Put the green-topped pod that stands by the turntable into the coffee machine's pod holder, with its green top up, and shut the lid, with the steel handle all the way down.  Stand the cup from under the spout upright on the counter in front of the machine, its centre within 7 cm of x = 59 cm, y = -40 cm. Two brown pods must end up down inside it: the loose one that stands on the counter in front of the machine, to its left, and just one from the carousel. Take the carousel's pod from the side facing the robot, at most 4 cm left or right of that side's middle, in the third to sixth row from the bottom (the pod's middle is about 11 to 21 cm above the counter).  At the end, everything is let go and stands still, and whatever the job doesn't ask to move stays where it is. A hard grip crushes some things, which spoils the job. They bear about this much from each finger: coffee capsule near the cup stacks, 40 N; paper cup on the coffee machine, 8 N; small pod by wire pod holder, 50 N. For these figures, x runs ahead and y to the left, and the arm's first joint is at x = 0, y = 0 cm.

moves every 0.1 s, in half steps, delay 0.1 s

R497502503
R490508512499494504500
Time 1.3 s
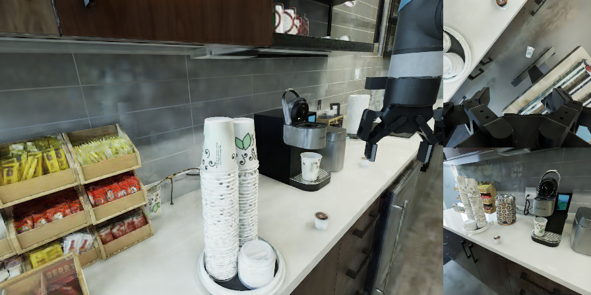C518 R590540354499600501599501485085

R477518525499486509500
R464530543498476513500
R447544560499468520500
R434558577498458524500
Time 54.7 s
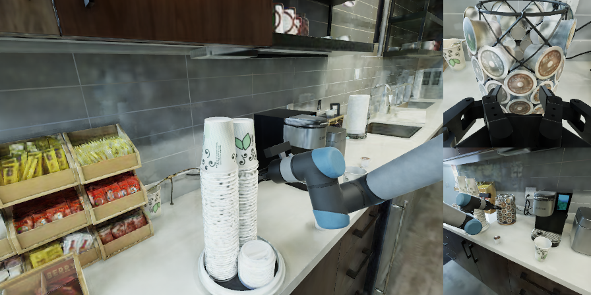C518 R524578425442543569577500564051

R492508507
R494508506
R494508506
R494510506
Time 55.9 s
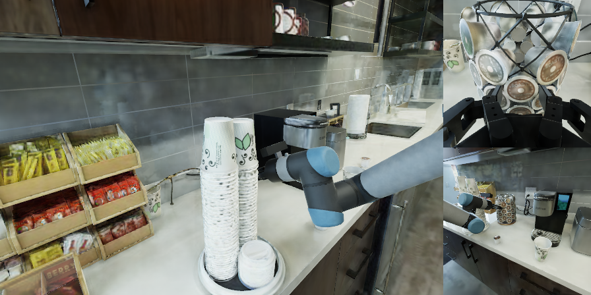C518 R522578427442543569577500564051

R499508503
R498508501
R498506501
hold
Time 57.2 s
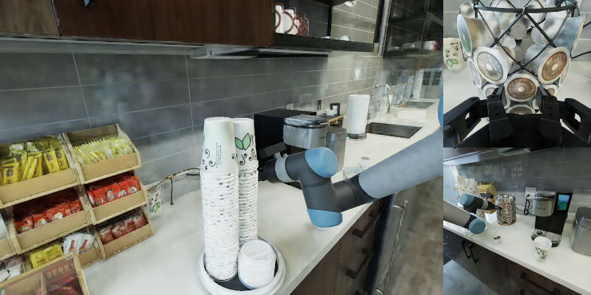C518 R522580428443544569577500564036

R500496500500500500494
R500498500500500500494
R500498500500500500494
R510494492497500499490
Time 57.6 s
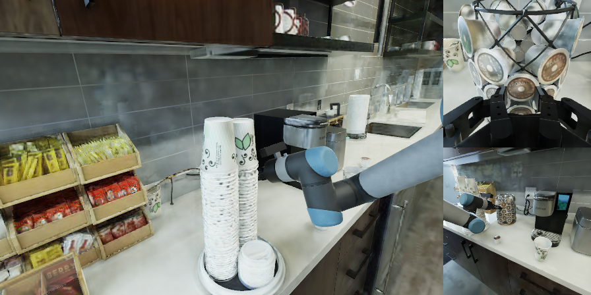C518 R522579428443544569577500564036

R535486468491500493490
R569478432481502483490
R601478391472500476490
R622482356466500470490
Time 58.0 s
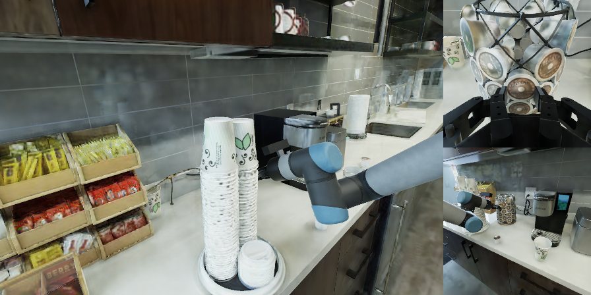C518 R525577424444548568577500564036

R624494342464500471490
R605504360470500477490
R572508399479500484490
R543510438486500490490
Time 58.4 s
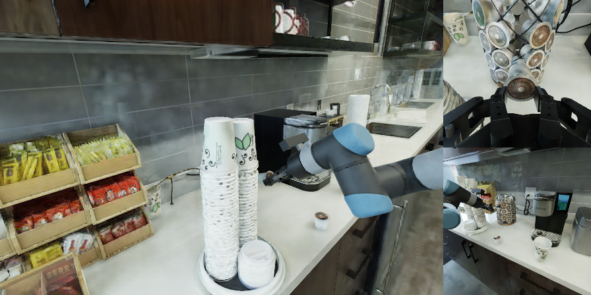C518 R539575408450563560577500564036

R522508467492500495490
R511506483
R505506492
R503506497
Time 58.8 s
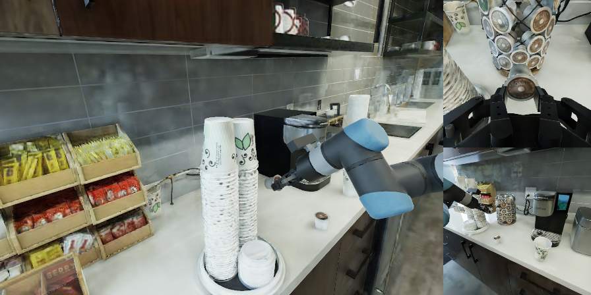C518 R543576402452567557577500564036

R501506497
hold
hold
hold
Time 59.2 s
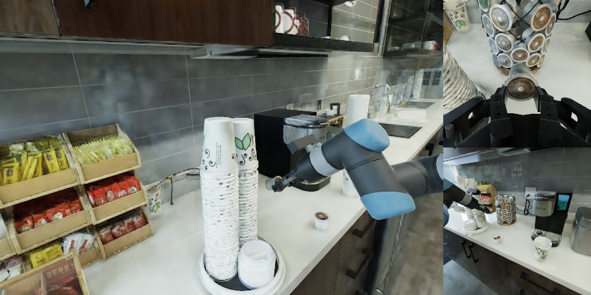C518 R543576401453567557577500564036

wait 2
R503500509
R515502531497504497490
R535504562491510493490
R561506599483518489490
R591508635476526485490
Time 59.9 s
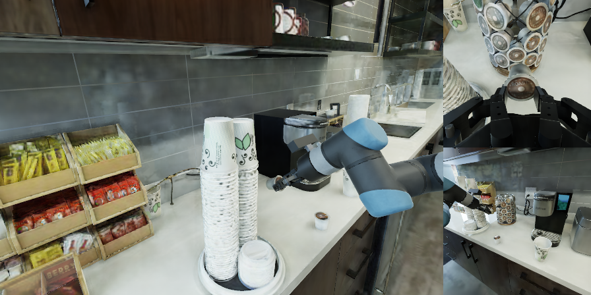C518 R546577406455569557579500562036

R623510664468534482490
R658510683461540480490
R688512691456544478490
R655508646466534483490
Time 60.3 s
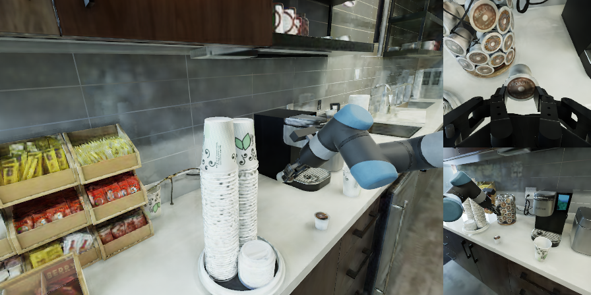C518 R558578423467578553586501552036

R674508641462534482490
R694506632460536483490
R723504630453540483490
R682502598463532486490
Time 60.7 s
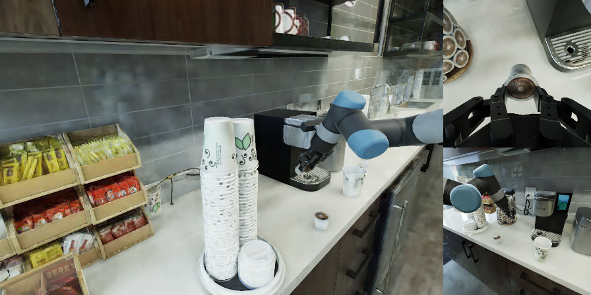C518 R580579441481588543593502538036

R695500587461532486490
R700498572459532487490
R712498562457532488490
R713496548458532490490
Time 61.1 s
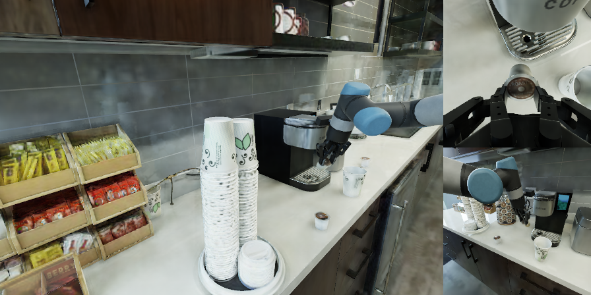C518 R604580453492595529597501524036

R695494534461528493490
R665494521468524494490
R623494511475518496490
R580496505484512497490
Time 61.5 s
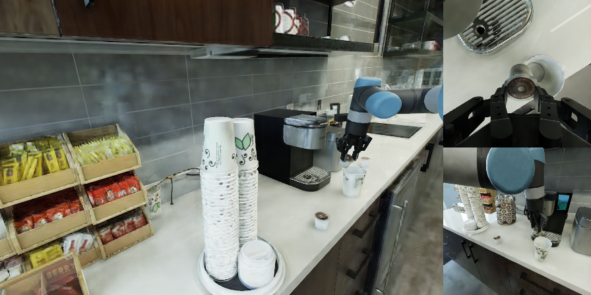C518 R627579457498599514599500512036

R546496503491506499490
R524498502
R511498502
R507498502
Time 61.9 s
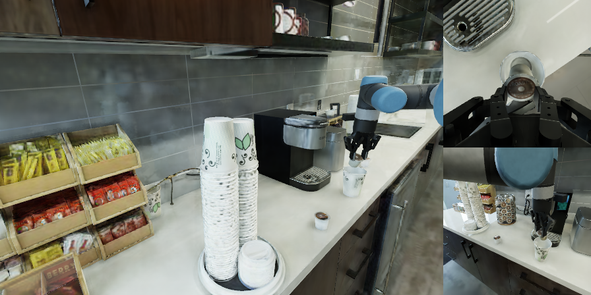C518 R634579458499600509600500508036

R505498502
hold
hold
hold
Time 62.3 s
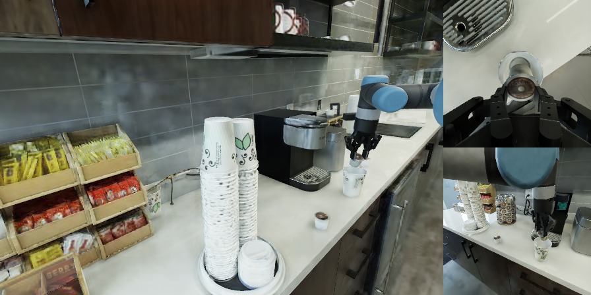C518 R635579458499600509600500508036

hold
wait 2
R498534507487500498490
R497598516465500498490
R496628518454500495490
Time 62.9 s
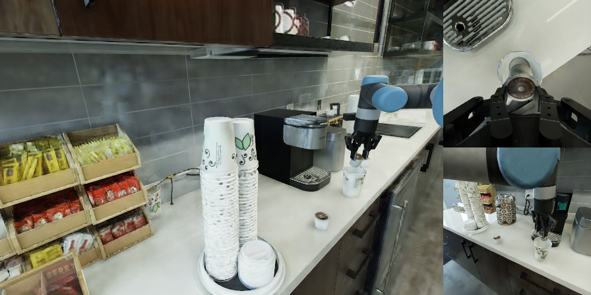C518 R635580458499600507600500508036

R497614516458500496490
R497580510470500498490
R498546505482500498490
R498522501491500499490
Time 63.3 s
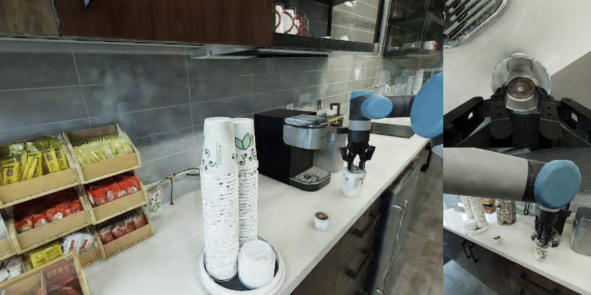C518 R635593460500600490600500508036

R498510501
R497504499
hold
hold
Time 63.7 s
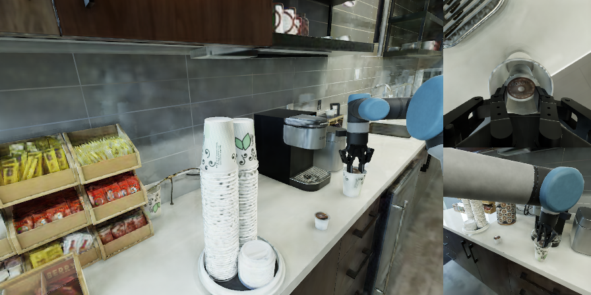C518 R635595460501599488600500508036

hold
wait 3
R500498500500500500514
R500498500500500500510
R500496500500500500510
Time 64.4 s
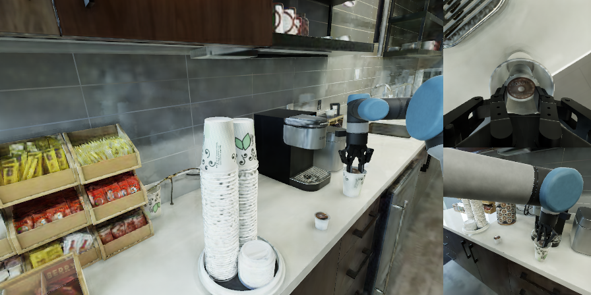C518 R635595460501599487600500508036

R500496500500500500510
R502484499504500501507
R502472499509500501500
R502468499511500500500
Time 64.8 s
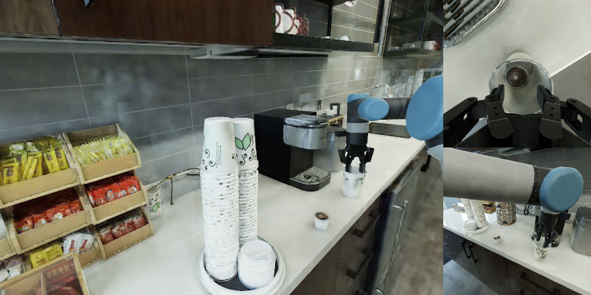C518 R635595460501599488600500508046

R503466497526500501500
R507466495539500503500
R508464493551500505500
R510464492560500506500
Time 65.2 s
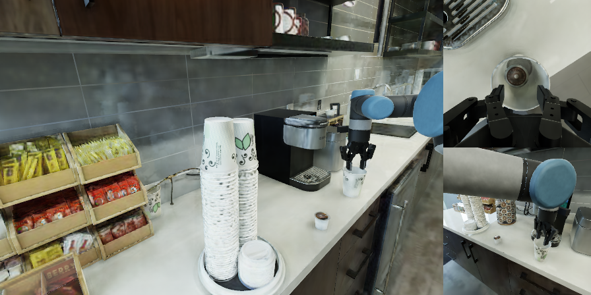C518 R635591460500600497600500508046

R511462490563500505500
R511462490566500506500
R509470490550500503500
R506478494535500502500
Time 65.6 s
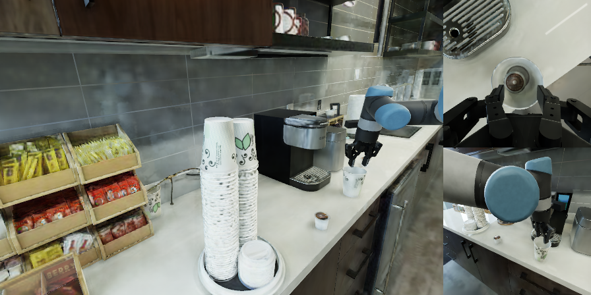C518 R636587459498597522600500508046

R504488494520500501500
R503494497511500500500
hold
hold
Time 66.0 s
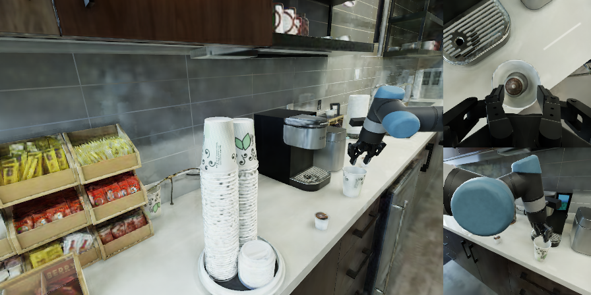C518 R637585459497594533600500508046

hold
hold
hold
hold
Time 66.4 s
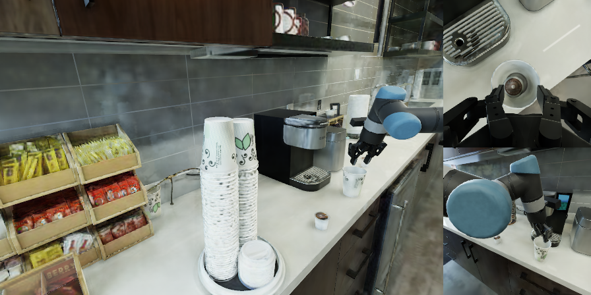C518 R637585459497594534600500508046

hold
R480504490
R427516463500498500500
R356534418500494500500
R286554362502492499500
R315548376502492499500
R288560332502492499500
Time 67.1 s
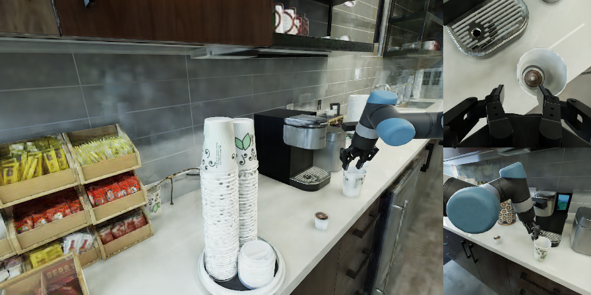C518 R623588451497594534600500510046

R344544369502494499500
R327556329504492501500
R327564303504492501500
R362552337504492501500
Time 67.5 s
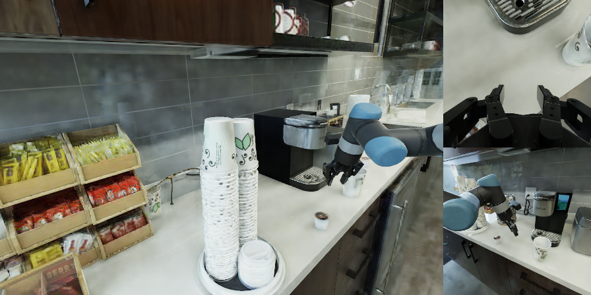C518 R600594432496594535599500513046

R376554332504492501500
R408542363503494501500
R437530402
R462520437
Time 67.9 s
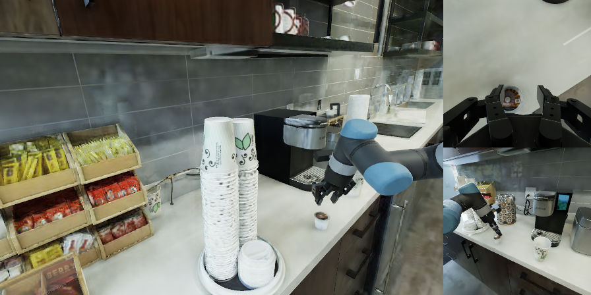C518 R585601413494593537599500516046

R480512467
R489506483
R495502491
R497502497
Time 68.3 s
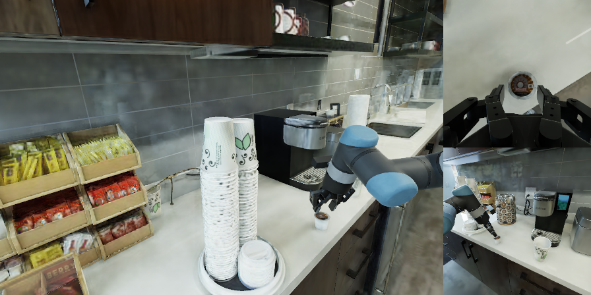C518 R581602407494593537599500517046

hold
hold
hold
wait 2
R501508504500500500514
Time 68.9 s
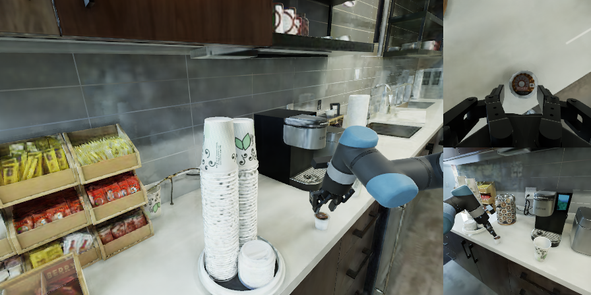C518 R581602407494593537599500517046

R503514508500500500514
R506520511500500500514
R506522511500500500514
R506522511500500500506
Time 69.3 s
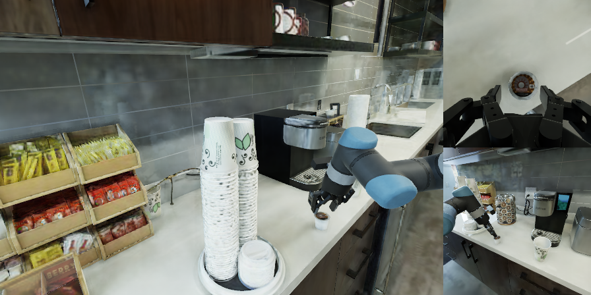C518 R581603407494593537599500517057

R503522509
R503522509
R503520508
R503520508
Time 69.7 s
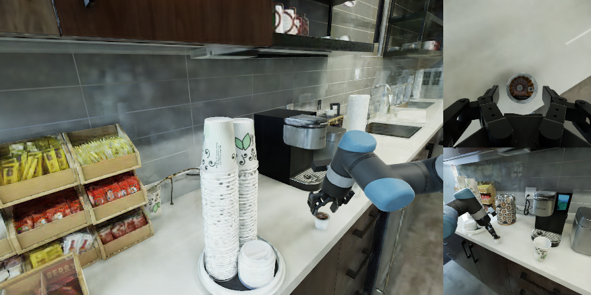C518 R581606409494593537599500517060

R502518506
R502516506
R502514506
R499512504
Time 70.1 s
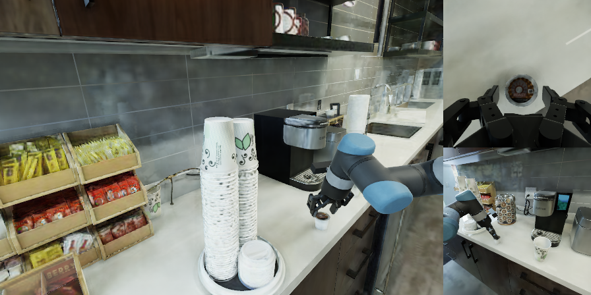C518 R582608409494593537599500517060

R499512504
R499512504
R499510504
R501510502
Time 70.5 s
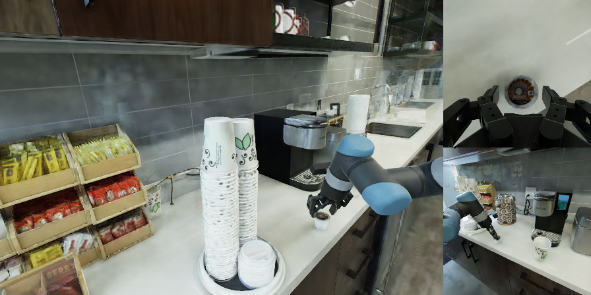C518 R582609410494593537599500517060

R501510502
R501510502
R501510502
R499510504
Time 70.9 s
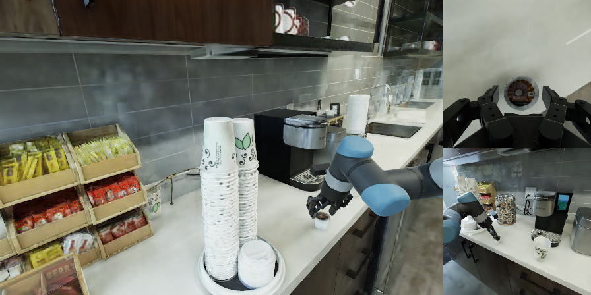C518 R582610410494593537599500517060

R499510504
R499510504
R499510504
R501508502
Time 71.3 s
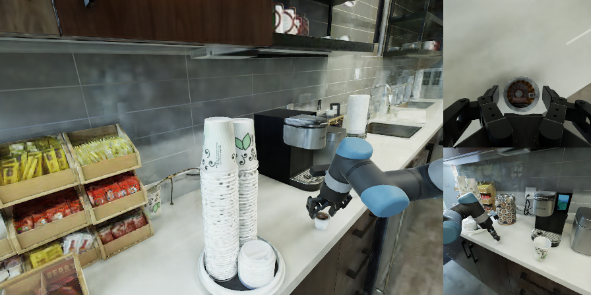C518 R581611411494593537599500517060

R501506502
hold
hold
hold
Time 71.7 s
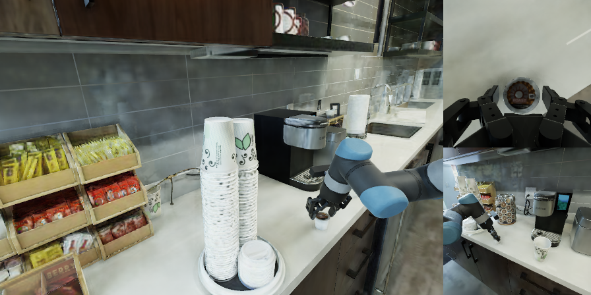C518 R581612411494593537599500517060

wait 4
R500498500500500500483
R500496500500500500483
R500496500500500500483
R500496500
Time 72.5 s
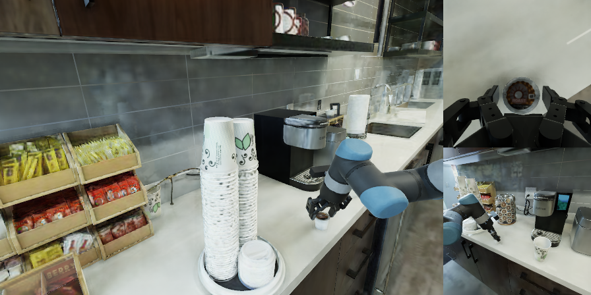C518 R582612411494593537599500517055

R500496500500500500492
R500496500
R500496500
R498496501
R499496503
R499496503
hold
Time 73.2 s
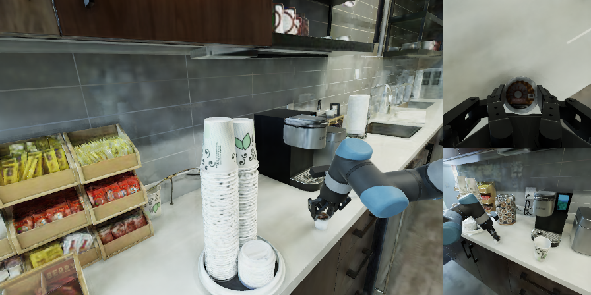C518 R582612411494593537599500517043

hold
R512484509
R541446526
R580396545
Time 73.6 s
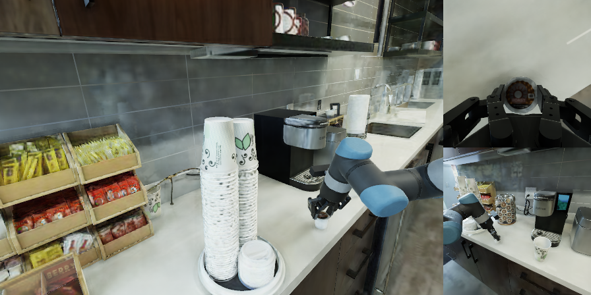C518 R582611411494593537599500517043

R615350554
R634330552
R620346537
R587388522
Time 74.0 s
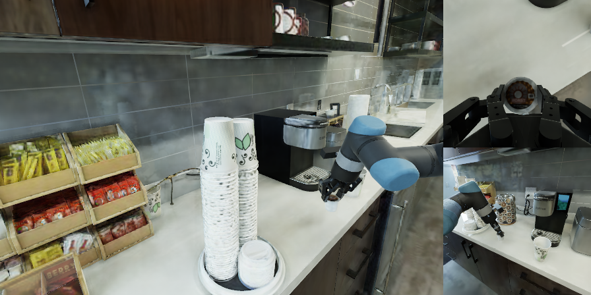C518 R593596417494593537599500517043

R555430510
R529464504
R515484501
R507494502
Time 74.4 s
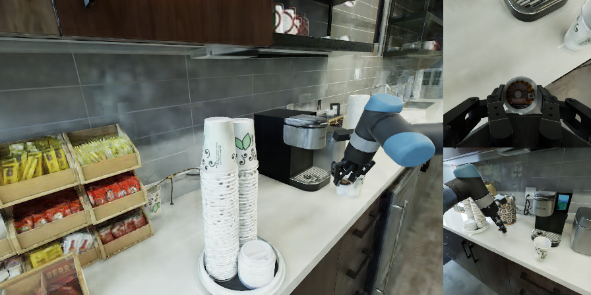C518 R602585419494593537599500517043

R504498501
hold
hold
hold
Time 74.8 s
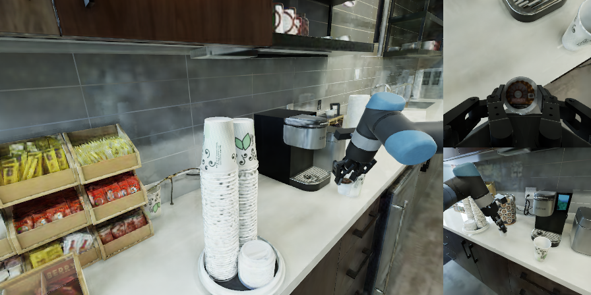C518 R602584419494593537599500517043

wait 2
R509496520
R540486575500504500500
R584476644500508500500
R635472708500512500500
R620478680500510500500
R648484697500512500500
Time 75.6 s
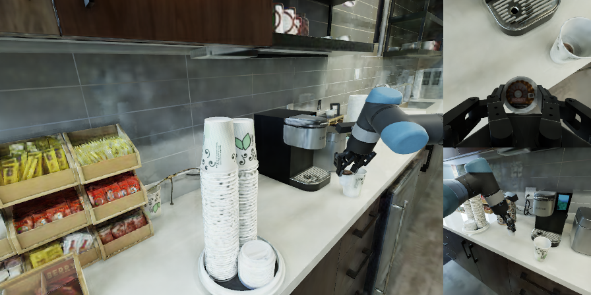C518 R611581434495593537599500514043

R655494688498512501500
R641500662498510501500
R606504617498508501500
R568508571
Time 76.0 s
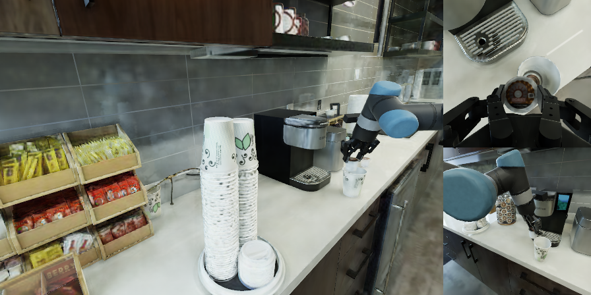C518 R628579456496593538600500509043

R537508538
R518508519
R508506510
R504506505
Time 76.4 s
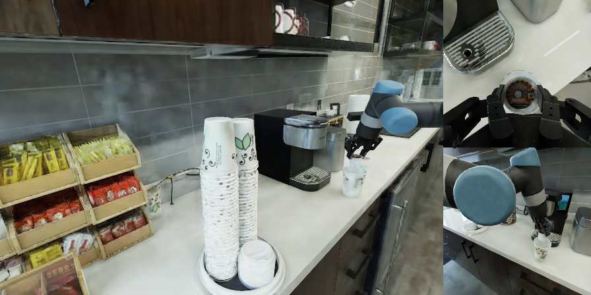C518 R634579462497593538600500508043

R503506501
R500504500
hold
hold
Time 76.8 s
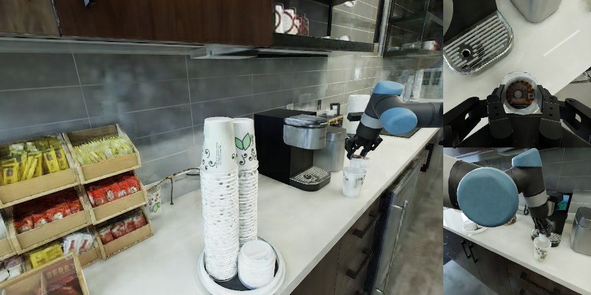C518 R635580463497593537600500508043

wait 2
R499526498
R501574496
R500598494
R500588494
R501564496
